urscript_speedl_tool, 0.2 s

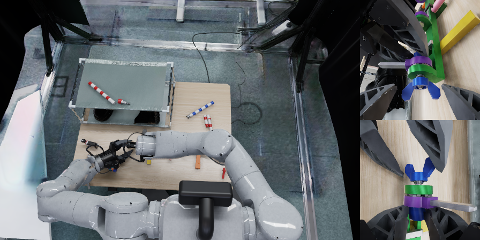R -186 1247 382, -26 92 29, 7 -28 96, 21. L -245 1248 381, 75 35 56, -4 87 -50, 58. Camera 1304, 0 92 38, 100 0 0

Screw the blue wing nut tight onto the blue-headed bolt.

speedl(in_tool([0.000, 0.000, 0.000, 0.00, 0.00, 0.00]), a=5) # right
rq_move(228) # right
speedl(in_tool([-0.002, 0.002, -0.002, -0.02, -0.01, 0.00]), a=5) # left
rq_move(69) # left
